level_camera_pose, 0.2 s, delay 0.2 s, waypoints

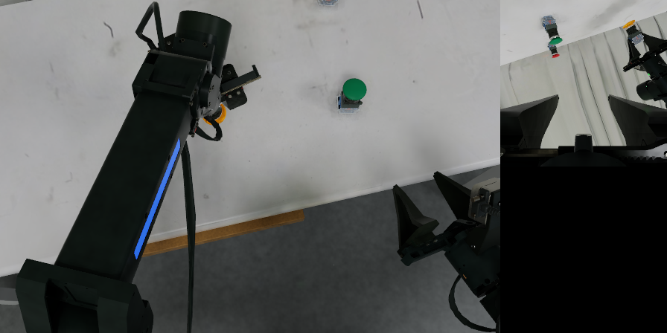R 221 600 160, -43 25 87, -88 -33 -34, 71. L -66 676 315, 2 93 36, -92 16 -37, 42. Camera 817, 0 95 30, 100 0 0
R555650290457525587412467466071 L483669329502593536408516463042

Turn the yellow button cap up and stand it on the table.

R543653295437530572428443460070 L486661321526582551420548464000
